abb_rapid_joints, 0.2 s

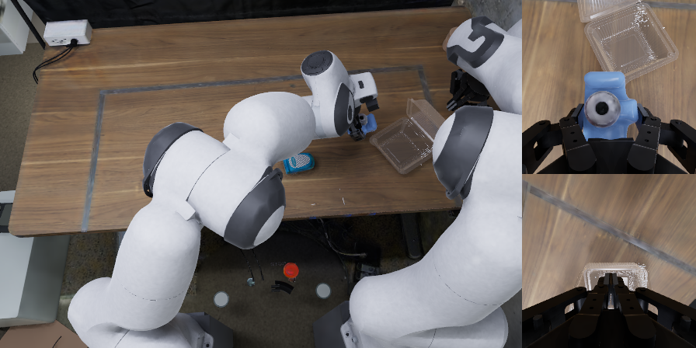R joints -15 15 -16 -118 19 131 -23, 519 -510 175, 8 16 -98, -90 -42 -14, 1. L joints -42 36 -1 -101 -38 151 29, 513 -267 110, 3 -44 -90, -100 -7 1, 56. Camera -40 21 1085, 40 -1 -91, -7 -100 -2
T_ROB_R: MoveAbsJ [-14.7,14.6,-15.6,-118.5,18.8,130.6,-22.7], vmax, fine, tool0;
T_ROB_R: g_MoveTo 1.3;
T_ROB_L: MoveAbsJ [-41.6,35.6,-1.3,-101.3,-37.5,151.3,29.1], vmax, fine, tool0;
T_ROB_L: g_MoveTo 56.2;

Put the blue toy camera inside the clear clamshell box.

T_ROB_R: g_MoveTo 0.2;
T_ROB_L: MoveAbsJ [-48.1,38.5,2.0,-98.0,-36.1,154.3,17.7], vmax, fine, tool0;
T_ROB_L: g_MoveTo 15.8;
